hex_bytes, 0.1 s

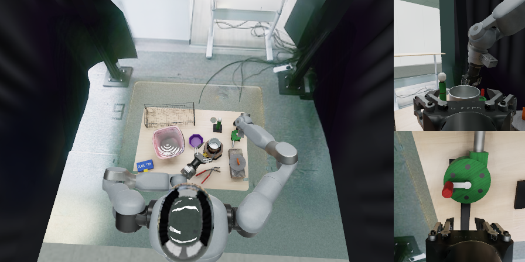R 317 1387 604, 8 93 36, -98 0 20, 42. L 95 1240 390, 64 7 76, 76 0 -65, 96. Camera 1427, 1 93 37, 100 -1 0

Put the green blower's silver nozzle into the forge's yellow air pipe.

8058038108008008009517A27A37227F87B47F820C
